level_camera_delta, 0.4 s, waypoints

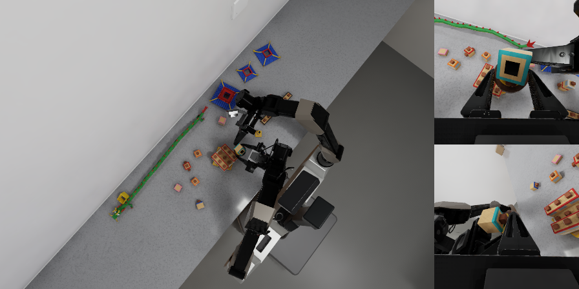R 77 1050 189, -52 22 -83, -24 89 38, 0. L 97 1058 154, -78 43 46, 45 -13 88, 51. Camera 1303, 0 99 17, 100 0 0

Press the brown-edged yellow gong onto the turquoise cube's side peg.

R503488498499500503500 L502512502496501499459
